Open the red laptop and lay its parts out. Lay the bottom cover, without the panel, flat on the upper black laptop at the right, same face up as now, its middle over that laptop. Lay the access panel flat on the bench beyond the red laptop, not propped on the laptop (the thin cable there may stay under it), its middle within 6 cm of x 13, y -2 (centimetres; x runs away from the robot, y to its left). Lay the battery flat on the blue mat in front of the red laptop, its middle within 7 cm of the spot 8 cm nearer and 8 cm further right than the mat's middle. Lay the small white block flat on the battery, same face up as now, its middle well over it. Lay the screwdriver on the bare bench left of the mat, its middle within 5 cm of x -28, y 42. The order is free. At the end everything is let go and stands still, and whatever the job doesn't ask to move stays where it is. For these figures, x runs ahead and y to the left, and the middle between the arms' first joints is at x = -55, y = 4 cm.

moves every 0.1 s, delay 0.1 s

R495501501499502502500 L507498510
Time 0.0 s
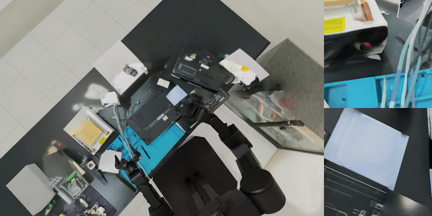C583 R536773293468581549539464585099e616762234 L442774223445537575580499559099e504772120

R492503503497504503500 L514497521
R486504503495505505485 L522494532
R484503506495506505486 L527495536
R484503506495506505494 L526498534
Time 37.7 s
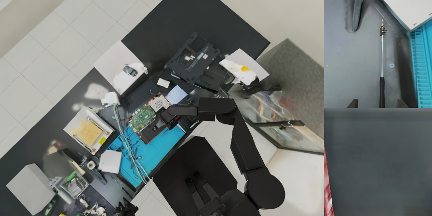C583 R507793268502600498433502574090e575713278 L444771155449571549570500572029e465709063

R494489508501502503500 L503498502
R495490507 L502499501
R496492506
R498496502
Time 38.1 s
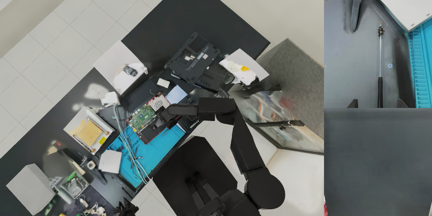C583 R505792269500600499434501575090e574712278 L444770155449570550570500572029e465709063

hold
hold
hold
hold
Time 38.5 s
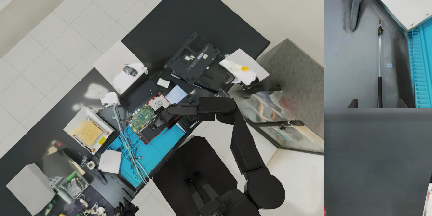C583 R505791270500600500434500575090e574712278 L445770155449571550570500572029e465709063

hold
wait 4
R499505501
R498509501500502499500
R499511502
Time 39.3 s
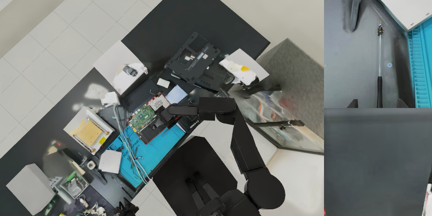C583 R505791270499600499435500576090e575712278 L445771155449571550570500571029e465709063

R499512500
R499514496
R498514494
R499510495500500499460
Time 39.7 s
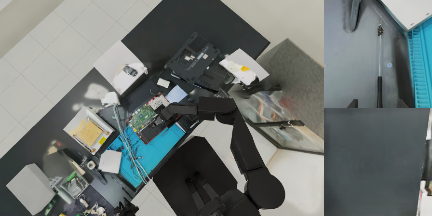C583 R505793272499600500437499577090e574712278 L445771155449571550570500571029e465709063

R499507496500499499460
R500507495500499499460
R500507496500500499460
R500507495500499499462
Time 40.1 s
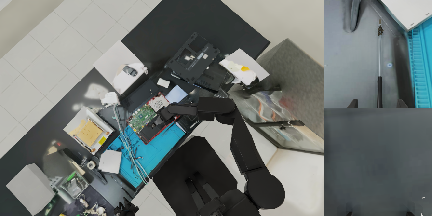C583 R504794272498600500437499577031e574713278 L445771155449571550570500571029e465709063

R501507495500499499478
R501507496
R502506496
R502507496
